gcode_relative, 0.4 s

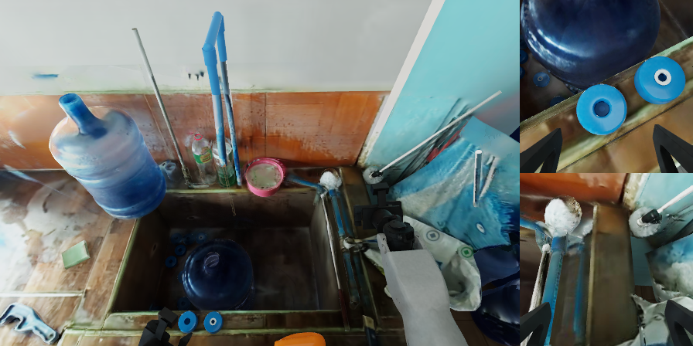R 590 -285 171, 79 -8 -61, 2 -99 16, 89. L 252 301 60, 56 -30 -78, -45 -89 2, 72. Base. Camera 162 58 897, 61 2 -79, 1 -100 -2

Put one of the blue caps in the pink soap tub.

T2 G91 G1 X28.3 Y-7.7 Z-22.9 A0.6 B-1.4 C-3.2 S72.1
